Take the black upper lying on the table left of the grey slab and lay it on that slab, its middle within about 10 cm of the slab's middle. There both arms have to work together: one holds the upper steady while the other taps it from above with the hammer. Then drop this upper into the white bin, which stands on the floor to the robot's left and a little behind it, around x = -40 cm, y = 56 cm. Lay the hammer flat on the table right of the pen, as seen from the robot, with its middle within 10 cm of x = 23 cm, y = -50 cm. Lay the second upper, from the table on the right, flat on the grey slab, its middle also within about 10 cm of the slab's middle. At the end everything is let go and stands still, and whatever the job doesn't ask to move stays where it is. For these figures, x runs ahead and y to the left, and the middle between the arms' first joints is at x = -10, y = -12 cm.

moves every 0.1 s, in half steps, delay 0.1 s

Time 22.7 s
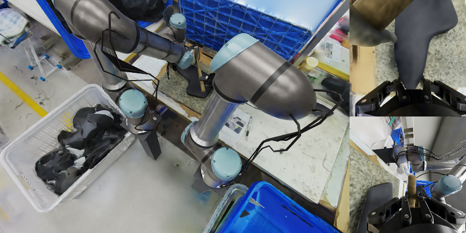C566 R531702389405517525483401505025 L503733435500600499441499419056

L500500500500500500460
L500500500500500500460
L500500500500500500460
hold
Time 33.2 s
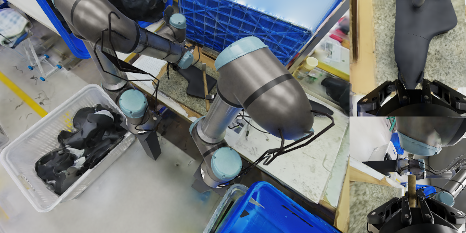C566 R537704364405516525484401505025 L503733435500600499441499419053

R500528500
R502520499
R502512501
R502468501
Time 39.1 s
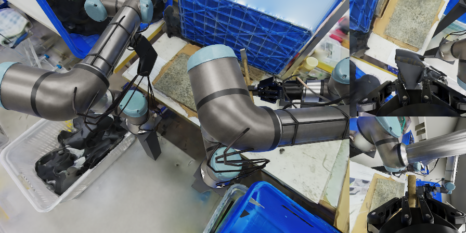C566 R572661350416545529457411515025 L439680430500600499483499402053

R557420475496504486490 L397410453500478500490
R561418474496504485490 L396406449500478500490
R569410470494506483490 L383398442500474500490
R574404468494506483490 L376390435500472500490
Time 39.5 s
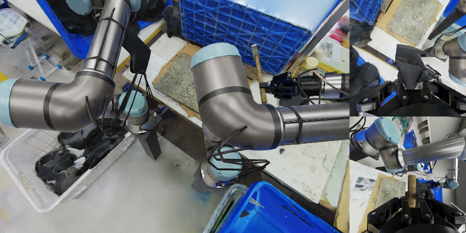C566 R580652347419551530452414518025 L426668424500600499493499400053

R557424475495504487490 L403414447500478500490
R557422475496504486490 L400412443500478500490
R559418474496504485490 L397410440500478500490
R567410472495506483490 L387400432500474500490
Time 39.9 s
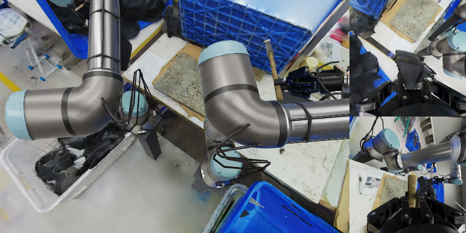C566 R588642343423556530448417521025 L413657417500600499503499400053

R552426476496504486490 L411420445500480500490
R537448484497504490490 L438444460500486500490
R520468491 L465468476500492500490
R509482496 L482484488
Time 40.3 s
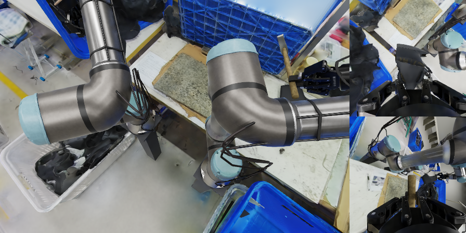C566 R595633341427561530443421523025 L402647411500600499511499401053

R503490497 L490492494
R499494498 L495496497
R498496499
hold
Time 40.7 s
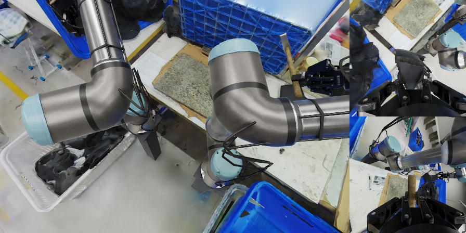C566 R596632340428562531443421523025 L400646410500600499513499401053

hold
L495506505500498500490
L476520519500494500490
L445542533500486500490
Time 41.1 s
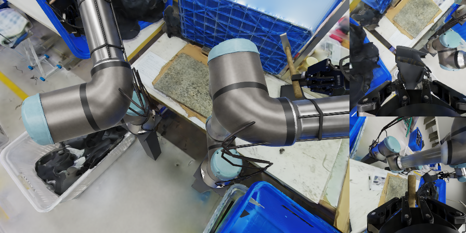C566 R595632340428562531443421523025 L400646410500600499513499401053

L403572548500476500490
L357606556500468500490
L313644551500458500490
L342622537500466500490
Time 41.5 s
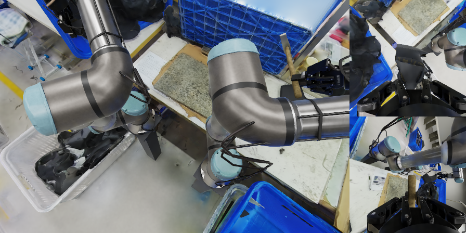C566 R595632340428562531443421523025 L390653415500600500521499402053

L312650516500460500490
L283682486500454500490
L323652480500462500490
L296688446500456500490
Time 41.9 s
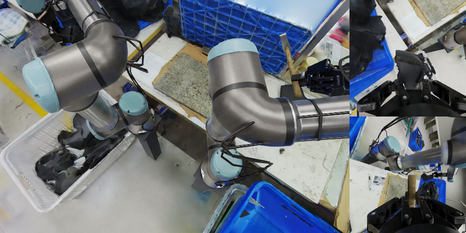C566 R595632340428562531443421523025 L367670418500600500538500407053

L351644450500468500490
L324684412500460500490
L369642425500470500490
L343686382500460500490
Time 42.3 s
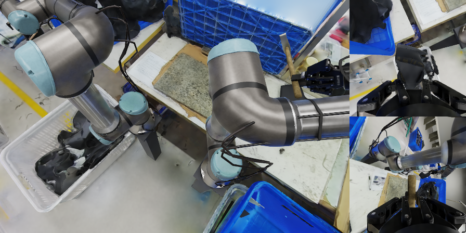C566 R595632340428562531443421523025 L345690412500600500552500415053

L384644402500470500490
L367686357500462500490
L404644385500470500490
L394682340500464500490
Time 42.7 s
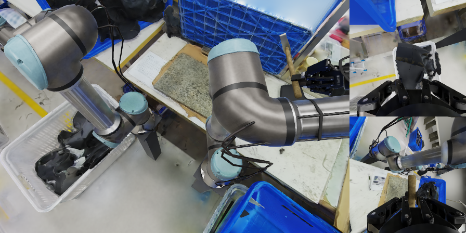C566 R595632340428562531443421523025 L329710399500600500564500423053

L426640375500472500490
L424672334500466500490
L435692306500462500490
L452656339500468500490
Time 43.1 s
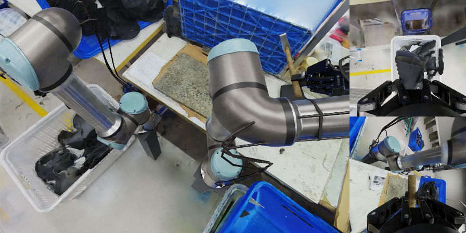C566 R595632340428562531443421523025 L318729382500600500574500433052

L465664325500468500490
L481654331499470498490
L492642343499472498490
L500614372499476498490
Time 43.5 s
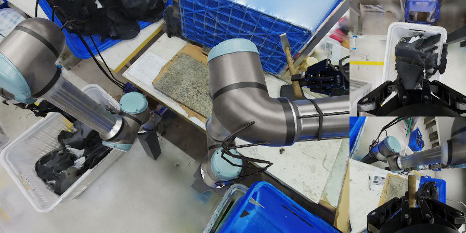C566 R595632340428562531443421523025 L312749361500600500582500443052

L504578412500484500490
L505546449500490500490
L504524474
L503512489
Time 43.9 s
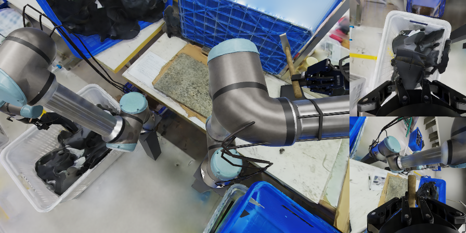C566 R595632340428562531443421523025 L312760349501600500587499450052

L503506495
L503504497
L502502499
hold
